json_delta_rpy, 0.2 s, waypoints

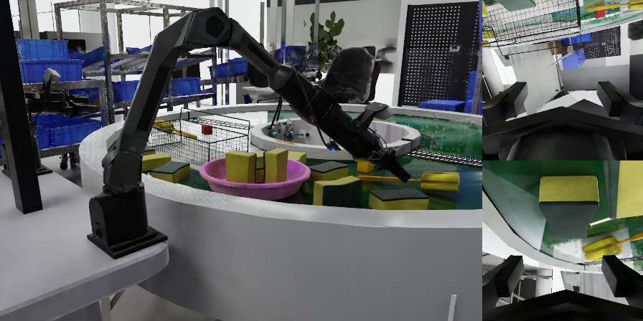R 475 -553 94, 64 -45 -62, 56 83 -1, 85. L 182 272 176, 98 -16 -11, 17 97 17, 85. Camera -315 -960 327, 65 72 -25, 74 -67 0

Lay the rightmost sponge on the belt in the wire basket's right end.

{"right": {"position": {"x": 40.2, "y": -20.2, "z": -42.9}, "rotation": {"roll": 1.4, "pitch": 0.1, "yaw": 1.4}}}
